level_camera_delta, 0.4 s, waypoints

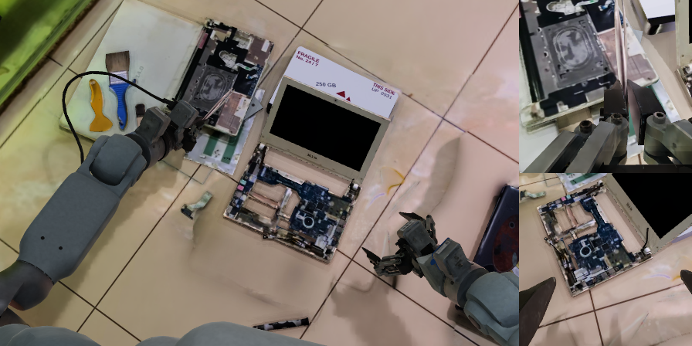R 236 1263 225, -47 71 52, 74 0 67, 101. L -121 1343 480, 45 72 52, 76 -1 -65, 6. Camera 1467, 0 97 26, 100 0 0

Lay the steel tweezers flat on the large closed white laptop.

R498499500500500501501 L438516599500443499494
